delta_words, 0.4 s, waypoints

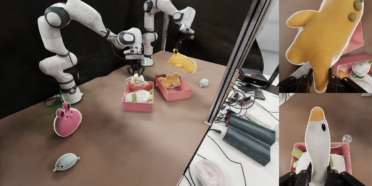R -24 482 858, 1 89 -47, -100 5 7, 30. L 326 385 1182, -26 94 -21, -11 -24 -96, 33. Camera 724, 0 58 82, 100 0 0

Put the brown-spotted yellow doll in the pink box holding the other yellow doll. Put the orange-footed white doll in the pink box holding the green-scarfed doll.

R right 1 down 32 tipaway 0 close 30 L left 17 down 3 near 62 tipaway 2 ccw 12 tipleft 5 close 32
